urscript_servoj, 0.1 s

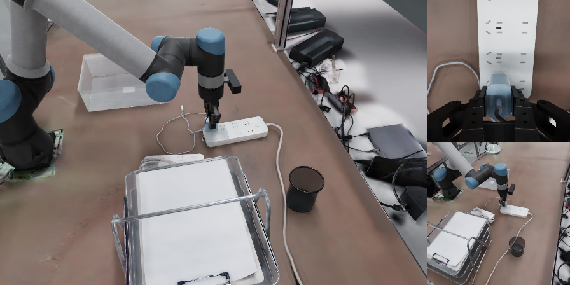R joints -195 -67 107 -130 -90 -20, 585 -19 71, 0 0 -100, 9 -100 0, 26. Camera 453 -783 776, 13 68 -72, 98 -18 0
servoj([-3.4040, -1.1607, 1.8597, -2.2705, -1.5744, -0.3566])
rq_move(177)

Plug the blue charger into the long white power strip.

servoj([-3.4039, -1.1478, 1.8626, -2.2820, -1.5747, -0.3564])
rq_move(254)
